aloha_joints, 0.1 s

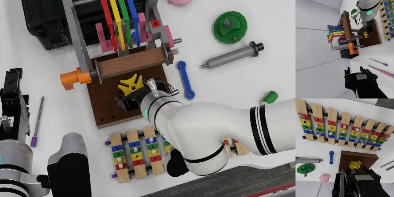R joints 55 125 -158 -58 7 55 271, 396 11 63, 59 12 -80, -21 98 0, 60. L joints 31 -129 113 120 173 34 -75, 382 203 234, 87 -8 -48, -47 14 -87, 50. Camera 110 69 822, 32 -9 -94, -27 -96 0
[0.536, -2.259, 1.965, 2.096, 3.021, 0.601, -1.303, 0.82, 0.962, 2.187, -2.750, -1.012, 0.126, 0.957, 4.733, 0.97]

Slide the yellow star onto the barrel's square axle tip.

[0.536, -2.259, 1.965, 2.096, 3.021, 0.601, -1.303, 0.79, 0.970, 2.208, -2.744, -0.957, 0.126, 0.929, 4.733, 0.99]
